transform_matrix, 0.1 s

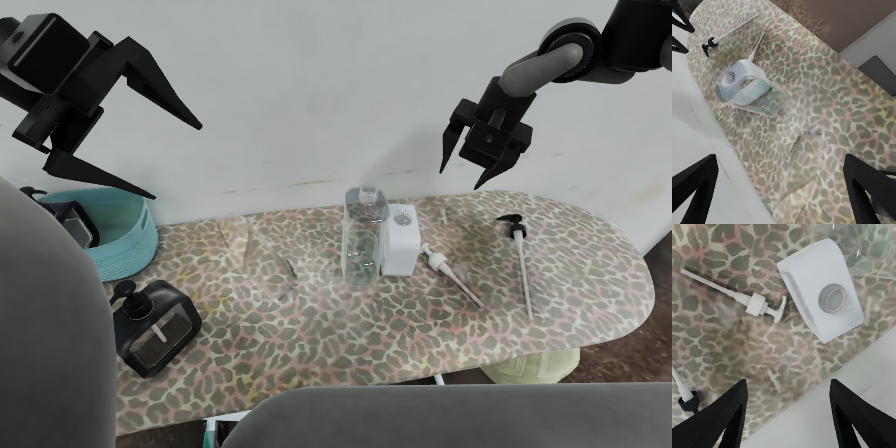R 464 -132 202, -1 22 -98, 48 85 19, 53. L 335 220 326, 0 -71 -71, -77 45 -45, 79. Base. Camera 64 61 509, 70 -1 -72, -1 -100 0
right matrix: -0.875 0.485 -0.011 0.464 0.471 0.854 0.220 -0.132 0.116 0.187 -0.975 0.202; gripper: 0.053
left matrix: -0.642 -0.766 0.000 0.335 -0.542 0.454 -0.707 0.220 0.541 -0.454 -0.708 0.326; gripper: 0.079
base: 0.000 0.000 0.000

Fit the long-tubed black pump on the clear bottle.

right matrix: -0.882 0.471 -0.004 0.466 0.460 0.864 0.206 -0.141 0.101 0.180 -0.979 0.194; gripper: 0.054
left matrix: -0.660 -0.751 -0.014 0.340 -0.539 0.486 -0.688 0.213 0.524 -0.446 -0.725 0.324; gripper: 0.081
